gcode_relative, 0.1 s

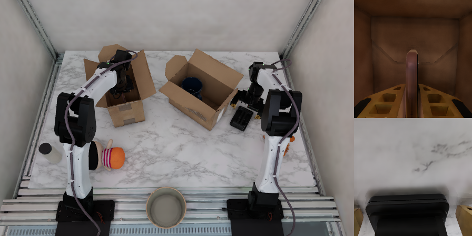R 415 -333 13, -10 5 -99, -51 -86 1, 91. L 491 215 71, 37 11 -92, 28 -96 0, 9. Camera -157 6 973, 49 -3 -87, -1 -100 3

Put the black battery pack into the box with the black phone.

T1 G91 G1 X0.0 Y0.0 Z0.0 A0.0 B0.0 C0.0 S50.6
T2 G91 G1 X0.0 Y0.0 Z0.0 A0.0 B0.0 C0.0 S0.0
